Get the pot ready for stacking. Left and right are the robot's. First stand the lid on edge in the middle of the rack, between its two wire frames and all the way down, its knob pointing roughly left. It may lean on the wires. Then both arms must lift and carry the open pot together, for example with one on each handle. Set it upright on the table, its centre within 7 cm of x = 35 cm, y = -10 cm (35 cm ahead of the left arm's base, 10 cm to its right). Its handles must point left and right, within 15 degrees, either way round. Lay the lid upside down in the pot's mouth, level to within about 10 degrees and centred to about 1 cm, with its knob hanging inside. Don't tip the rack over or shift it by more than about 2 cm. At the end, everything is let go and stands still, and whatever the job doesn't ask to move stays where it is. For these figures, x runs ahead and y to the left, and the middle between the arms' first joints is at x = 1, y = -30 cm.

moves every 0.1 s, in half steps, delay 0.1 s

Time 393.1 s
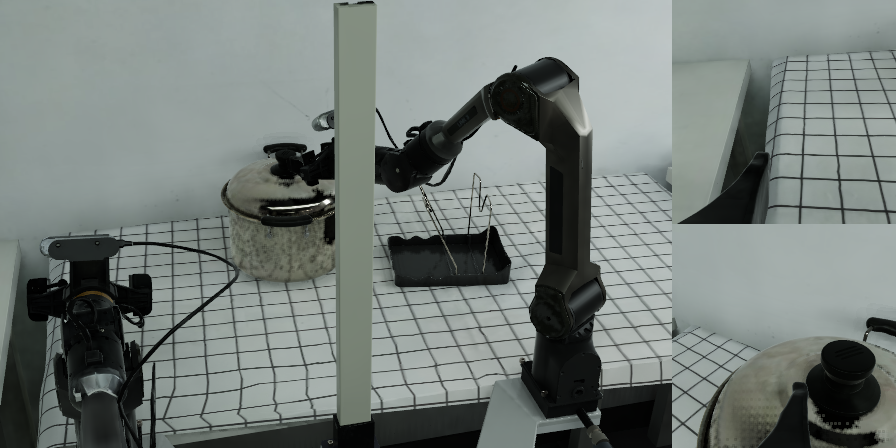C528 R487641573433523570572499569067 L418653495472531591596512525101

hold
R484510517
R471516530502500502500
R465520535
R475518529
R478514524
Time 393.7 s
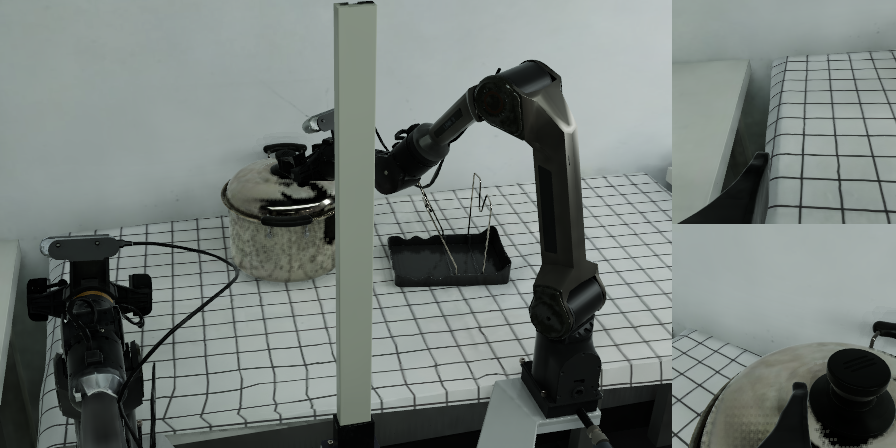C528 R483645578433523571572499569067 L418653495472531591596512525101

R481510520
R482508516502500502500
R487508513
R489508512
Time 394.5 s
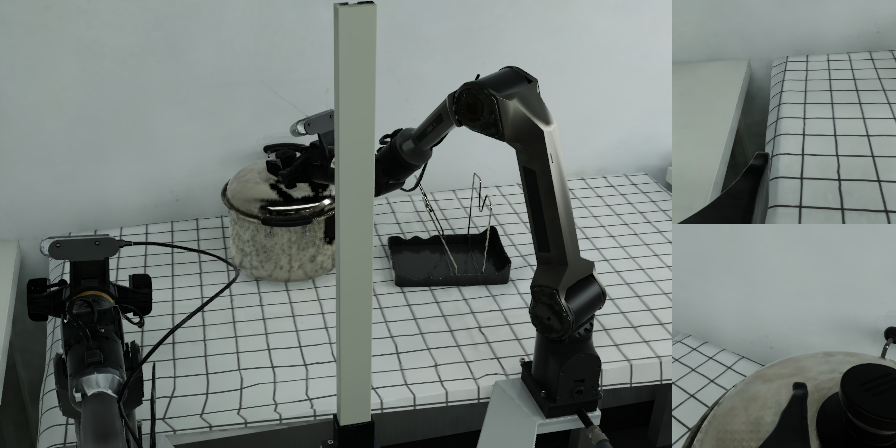C528 R478647583433521571572499569067 L418653495472531591596512525101

R495504505
R498504502
R500504502500500502460
R500502500500500502460
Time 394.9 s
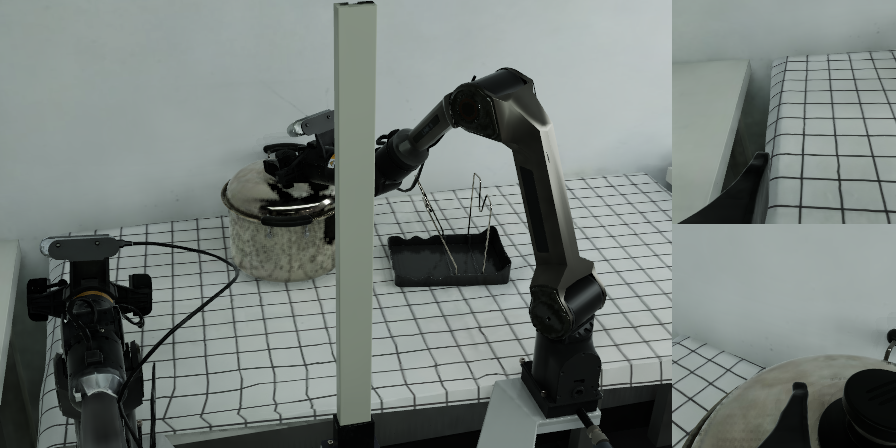C528 R477648583433521571572499569052 L418653495472531591596512525101

R500500500500500502460
R500500500498500500465
R500500500500500500465
R500500500500500500465
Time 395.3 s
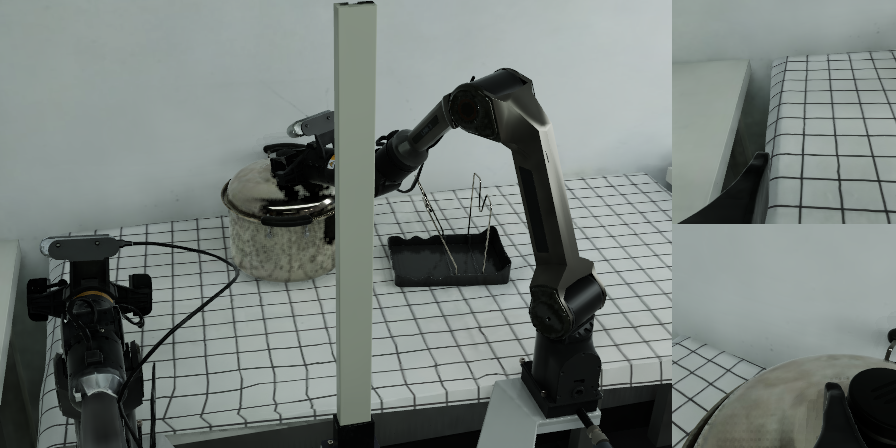C528 R477648583433521571572499569036 L418653495472531591596512525101

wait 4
R500472500
R500444500
R512410501500498492490
R522378503501498486490
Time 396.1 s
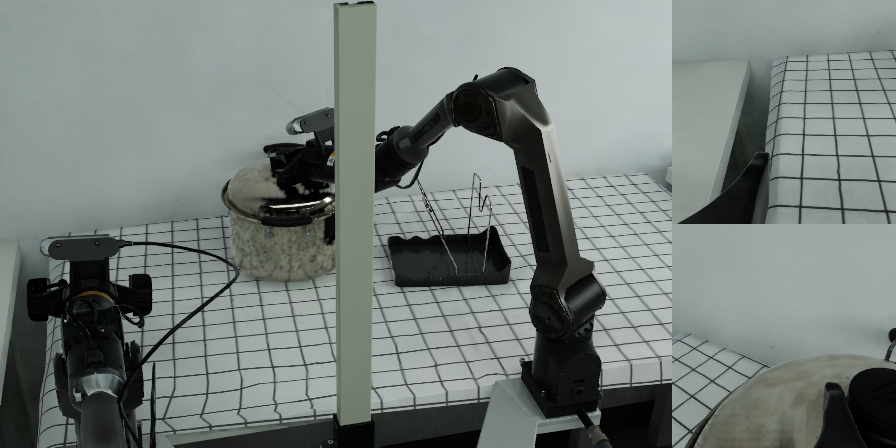C528 R477645583433525570572499569036 L418653495472531591596512525101

R541382507506498475490
R556404508508498465490
R566430507506498456490
R569442503505498452490
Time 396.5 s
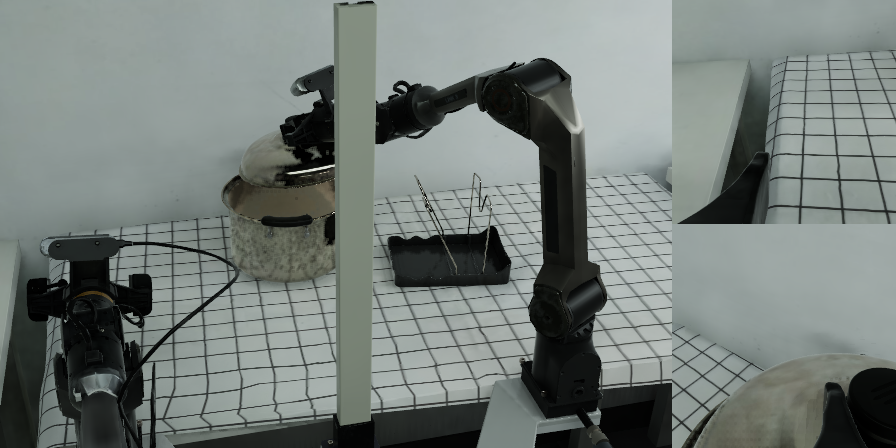C528 R484631584437537569570487570036 L418653495472531591596512525101

R570442499505498452490
R572440498507500452490
R575440496509502453490
R575442494509504453490
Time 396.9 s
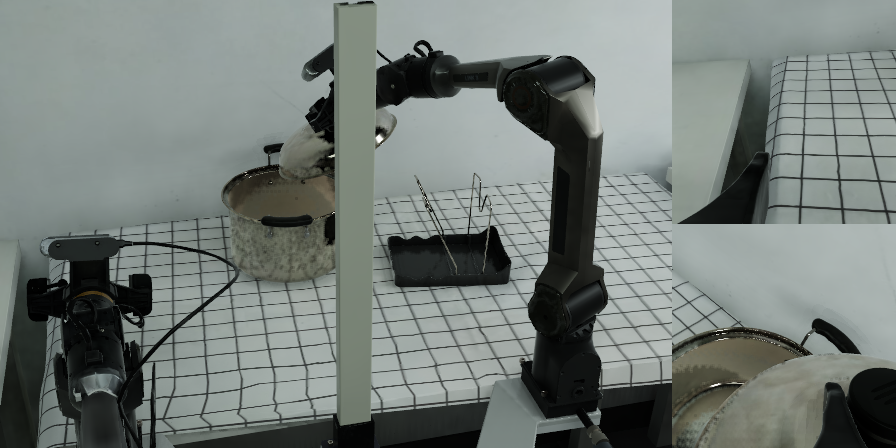C528 R495626584449553568563469571036 L418653495472531591596512525101

R578444491511502451490
R578446489511502451490
R581448486513502452490
R582448484513502452490
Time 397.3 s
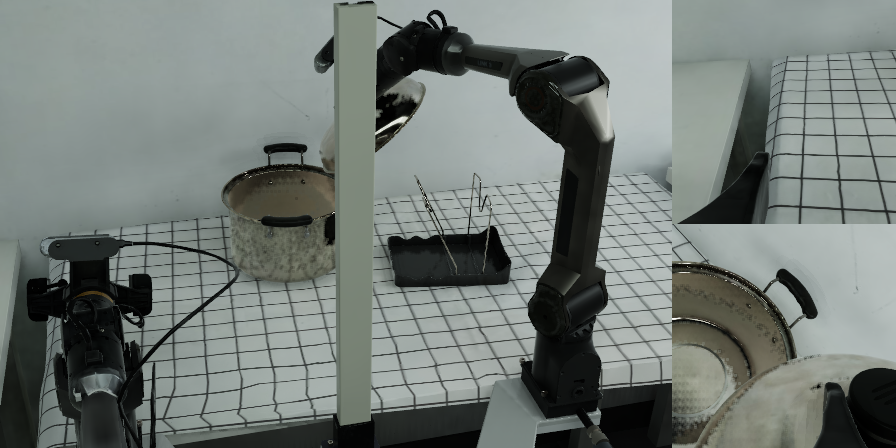C528 R507620582466563570552451570036 L418653495472531591596512525101

R584452480513502452490
R585454478511502451490
R585462476511500451490
R585468476509498451490
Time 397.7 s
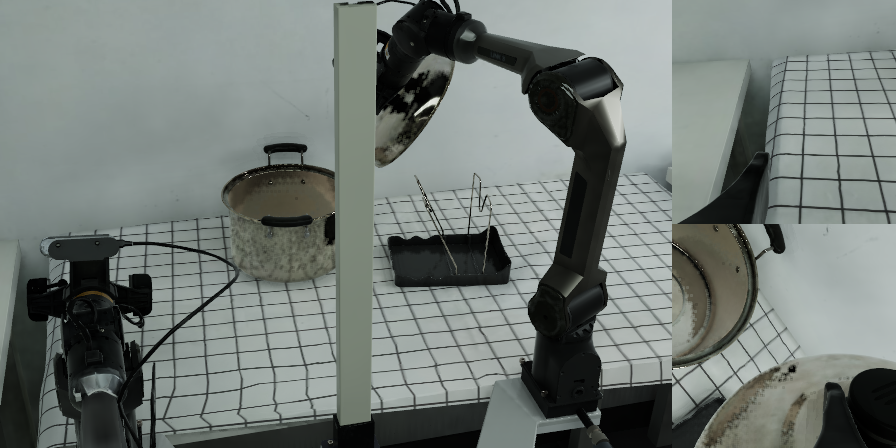C528 R520616579484567572538437567036 L418653495472531591596512525101

R585484478507498450490
R579502479504498454490
R564510482503498462490
R550516487503498470490
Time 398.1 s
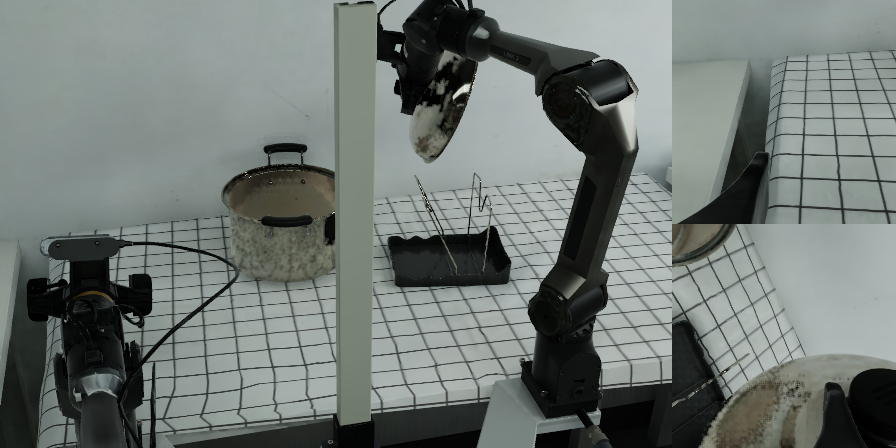C528 R532615576499568573521428567036 L418653495472531591596512525101

R539514490503498476490
R535514491502498480490
R528510494502498484490
R524506495503498486490
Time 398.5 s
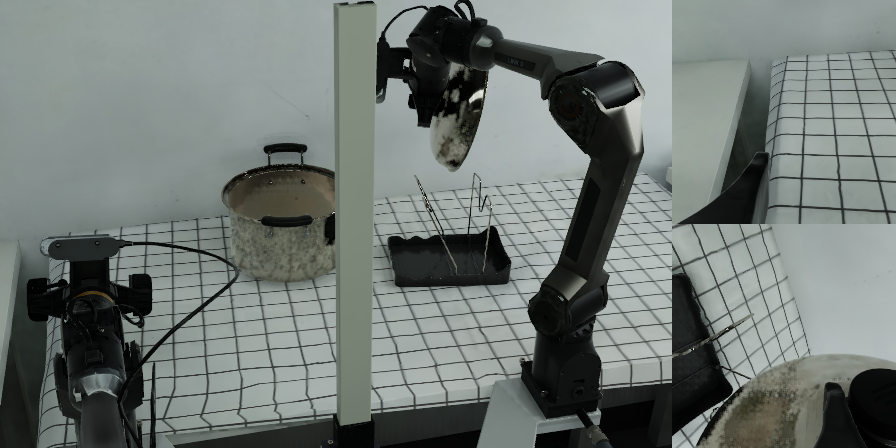C528 R536619575506568573513427568036 L418653495472531591596512525101

R522502495503498488490
R522502495505498489490
R521500497505498489490
R521500499505498489490
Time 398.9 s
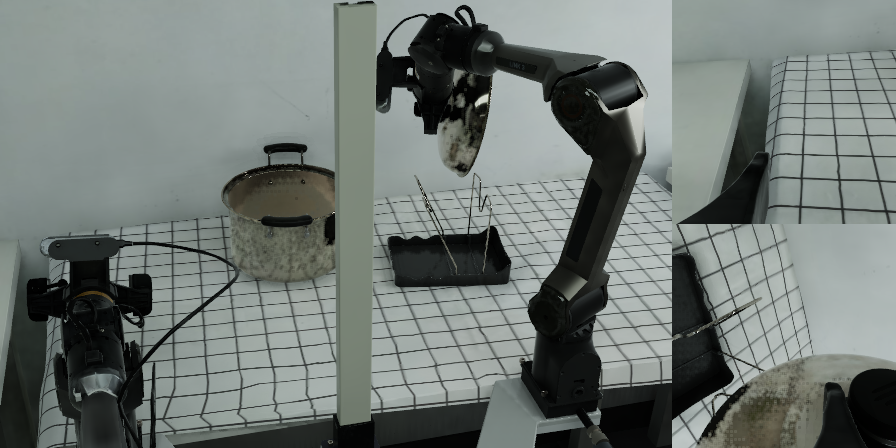C528 R539622574509568572509427568036 L418653495472531591596512525101

R515496499504498493490
R510492500503498495490
R508490500
R508490500
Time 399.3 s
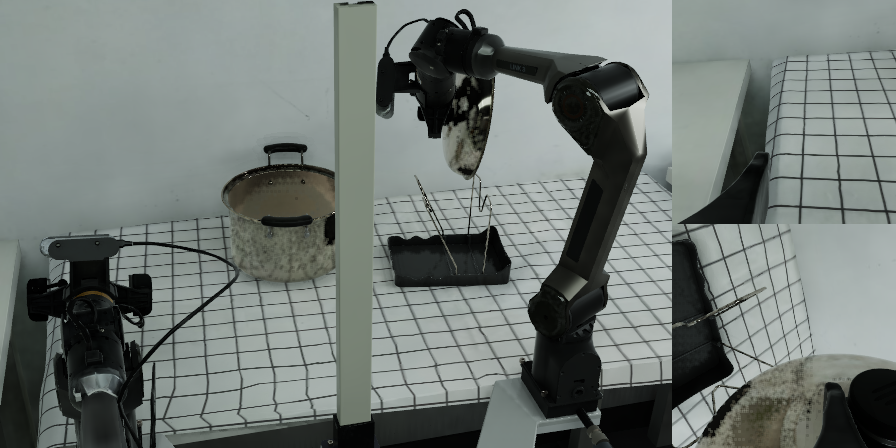C528 R540623574510568572507427568036 L418653495472531591596512525101

R508490500
R508490500
R508492500
R506494501
R504498501
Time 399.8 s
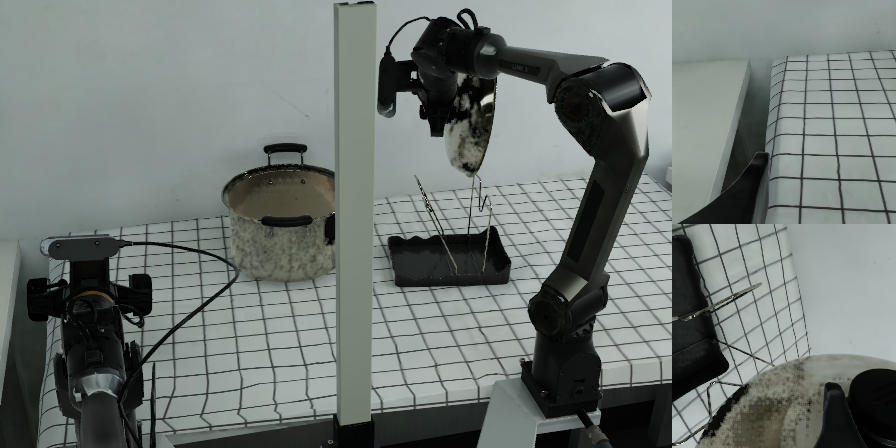C528 R541621574511567573506426567036 L418653495472531591596512525101

hold
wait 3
R502528500492498500490
R504556501481498502490
R504582499473496502490
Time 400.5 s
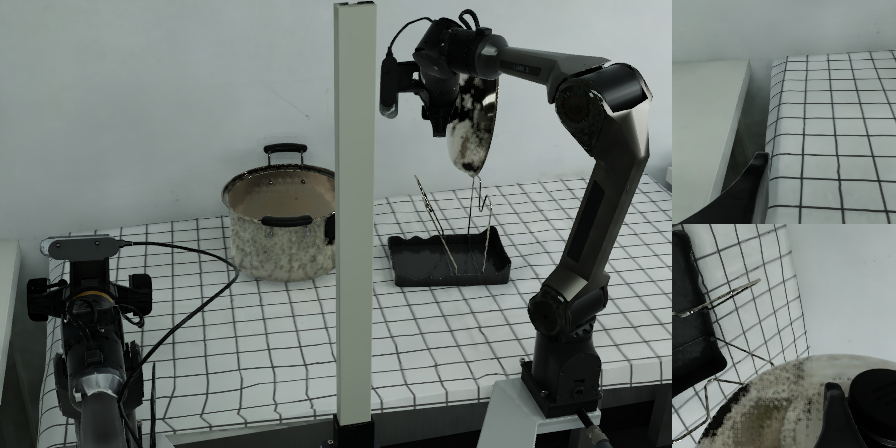C528 R542625574510570571505429570036 L418653495472531591596512525101

R502598498469494503490
R500604498467494503490
R497578497475496503490
R498574498477496503490
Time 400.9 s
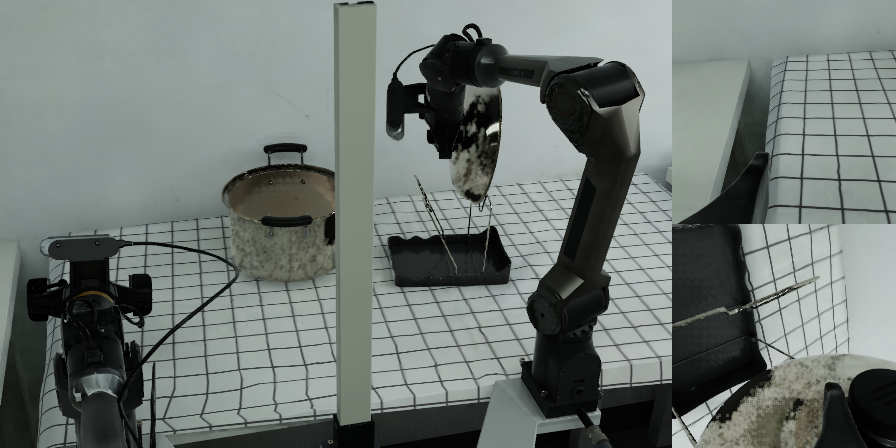C528 R544638574508579560503439579036 L418653495472531591596512525101

R502580498478496505490
R506594499478496507490
R503576497482498506490
R503570497486498507490
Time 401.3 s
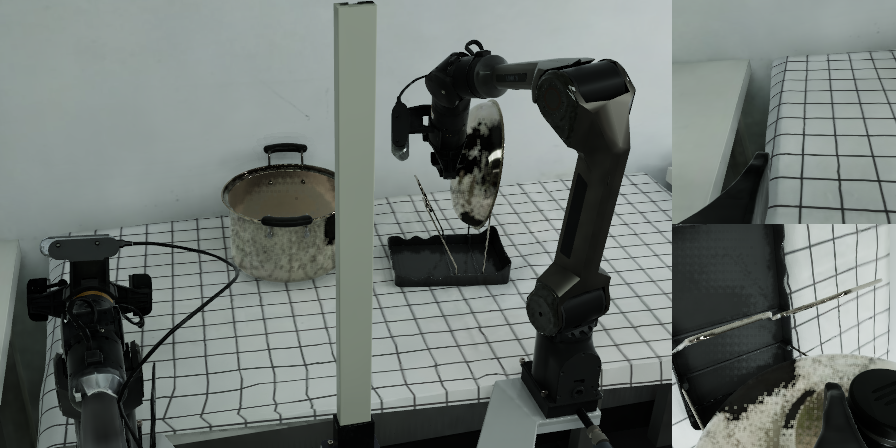C528 R545649574506585552503447585036 L418653495472531591596512525101

R502564498488500506490
R504564499490500506490
R502560498490500506490
R500542498492500506490
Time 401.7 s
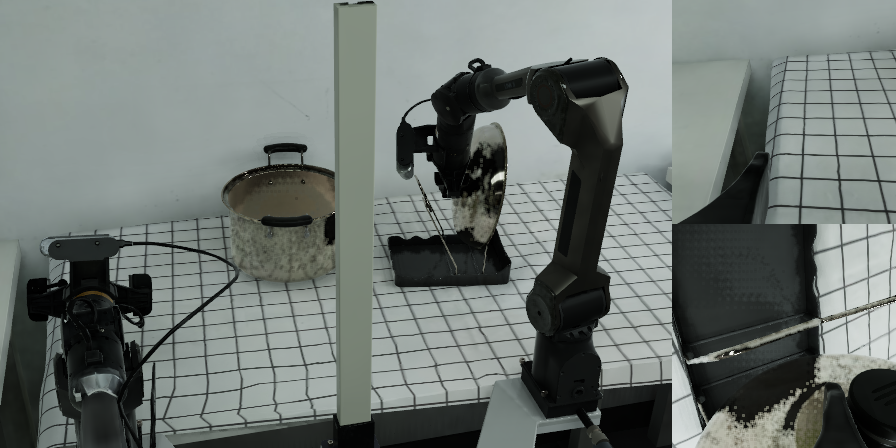C528 R547658574504587549503451587036 L418653495472531591596512525101

R497536497495500505490
R497532497495502503490
R497534497495502503490
R498532498
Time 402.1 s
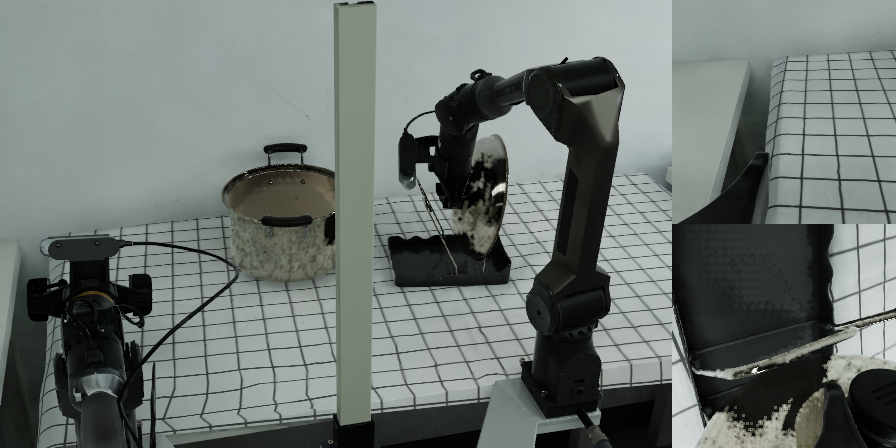C528 R547662574502588548502452588036 L418653495472531591596512525101

R500530498
R500528498
R500528498
R500524498
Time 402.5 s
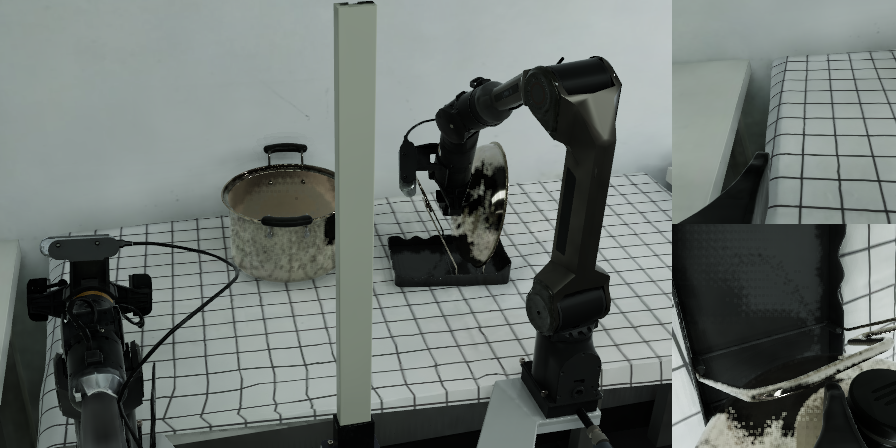C528 R547665574502588548502452588036 L418653495472531591596512525101

R498518498
R498514498
R498512498
R499512496
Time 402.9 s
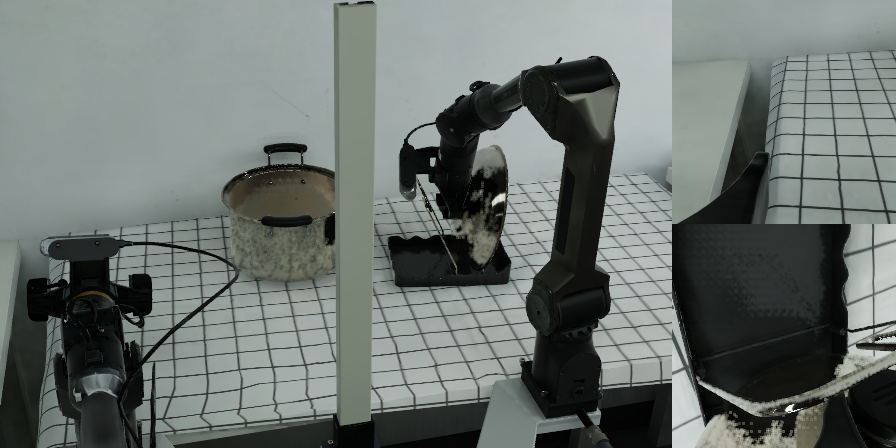C528 R547666574502588548502452588036 L418653495472531591596512525101

R499512496
R498510498
R498508498
R498506498
R498506498
R498506498
R498506498
R500506498
R500504498
R500504498498500502519 L506492512494504499500
R500504498498500500519 L510486521487508495500
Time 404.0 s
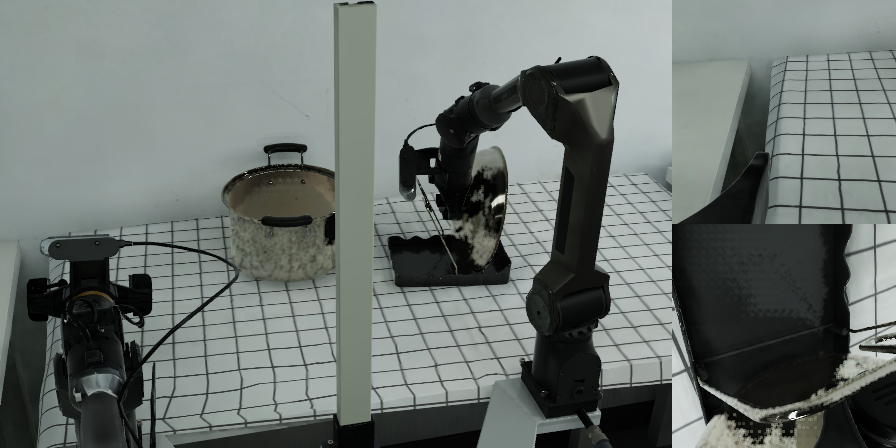C528 R547666574502588548503452588037 L418654495472533590596512525101

R500504498498500500516 L519470543479514493491
R502496500 L526456559475518492491
R502470490 L528454574475520492490
R502444482 L529458580474520490494
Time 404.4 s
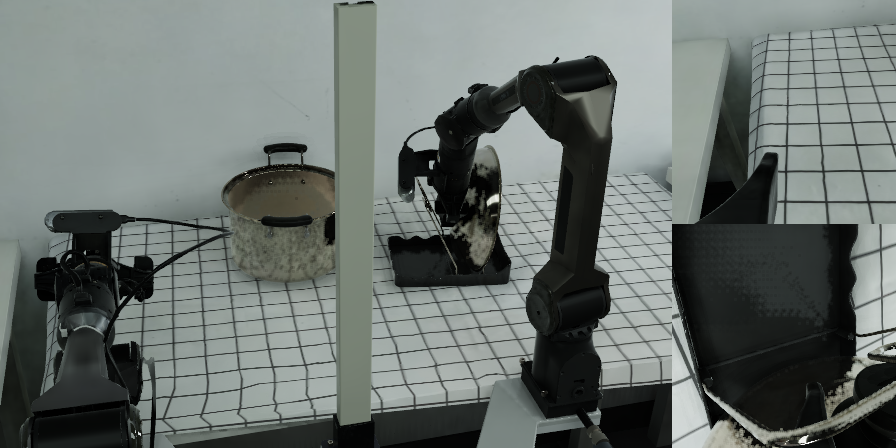C528 R547667573501589547504453588053 L421650502482548586598511515090

R502444482 L523470561483514494500
R495430478502500500500 L522478556485512495494
R488420473503502503500 L522486556483512494494
R487408466503504505500 L523486563479512493500
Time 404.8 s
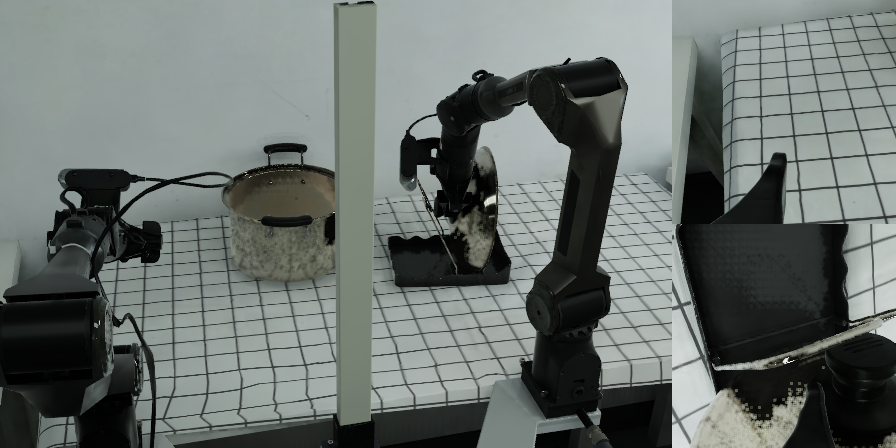C528 R547658570502589546506454589053 L424645512489557581599508507082

R490426471 L520488550485510495500
R476444470502512511507 L525490555483512494494
R458458466502522517507 L528490566481514494494
R454462467504524519500 L530490568481514494500
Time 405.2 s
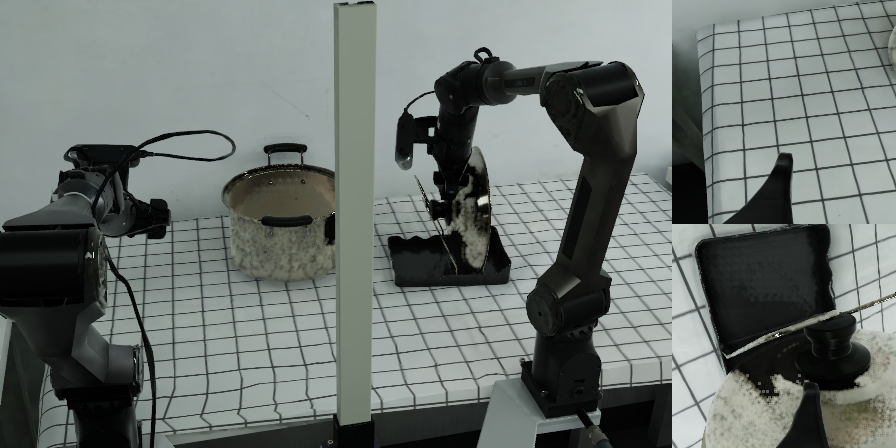C528 R543650565500589546513455588059 L427643521496566575600506501077

R450464466506526520505 L531492573481514494494
R450464468508528520505 L534496575479514493494
R453468473508526520500 L531496571483514494500
R451468473507528522505 L533498571483514494494
